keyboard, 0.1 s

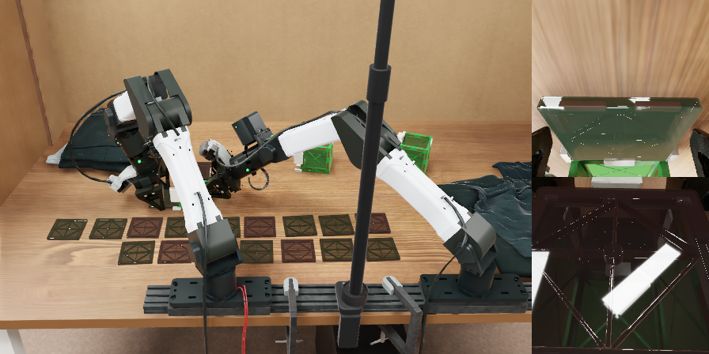R -154 818 1219, -85 53 -1, -1 -1 100, 77. L -256 847 1219, 35 93 2, -2 -2 100, 91. Camera 862, 0 54 84, 100 0 0

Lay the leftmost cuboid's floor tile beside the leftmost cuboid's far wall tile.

R> x9 L> x22
